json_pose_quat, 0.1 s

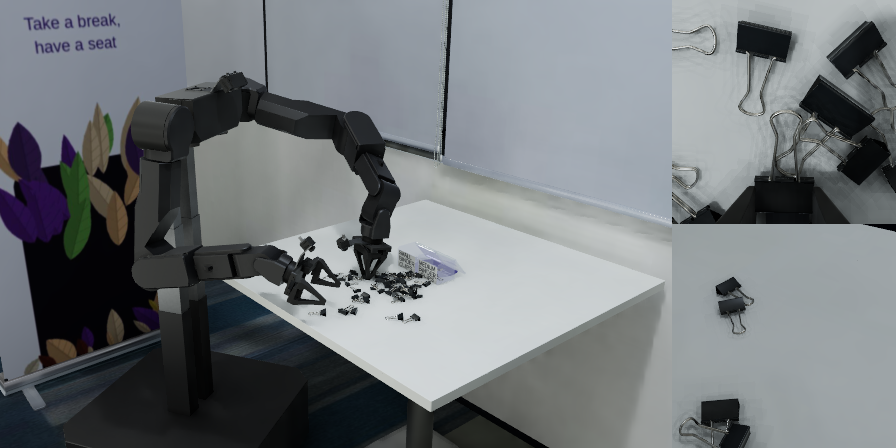R 447 -230 69, 94 0 -34, 0 -100 0, 99. L 466 14 18, -10 -11 -99, -77 64 0, 23. Camera 987 -1670 802, -32 88 -34, 94 34 0
{"right": {"position": [0.447, -0.230, 0.069], "rotation": [0.001, -0.820, -0.002, -0.573], "gripper": 0.099}, "left": {"position": [0.466, 0.014, 0.018], "rotation": [0.067, 0.422, -0.904, 0.031], "gripper": 0.023}}

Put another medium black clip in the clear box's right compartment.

{"right": {"position": [0.449, -0.230, 0.071]}, "left": {"position": [0.469, 0.015, 0.030], "rotation": [0.066, 0.422, -0.904, 0.032], "gripper": 0.019}}
